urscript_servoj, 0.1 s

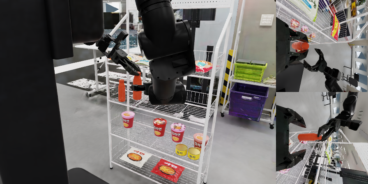R joints 6 -22 35 -63 -13 -33 23, 376 -21 -45, 61 77 -20, 79 -62 0, 94. L joints -23 44 -58 -95 24 15 -33, 405 24 4, 17 -78 -60, -98 -22 0, 31. Camera -474 -554 278, 78 52 -34, 55 -83 0
servoj([0.1060, -0.3786, 0.6154, -1.1018, -0.2234, -0.5739, 0.3946]) # right
rq_move(0) # right
servoj([-0.4024, 0.7693, -1.0097, -1.6567, 0.4267, 0.2591, -0.5797]) # left
rq_move(171) # left

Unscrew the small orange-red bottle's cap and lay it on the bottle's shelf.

servoj([0.1062, -0.3780, 0.6143, -1.1018, -0.2230, -0.5739, 0.3950]) # right
servoj([-0.4868, 0.7250, -1.0537, -1.6009, 0.3772, 0.2079, -0.7336]) # left
rq_move(255) # left
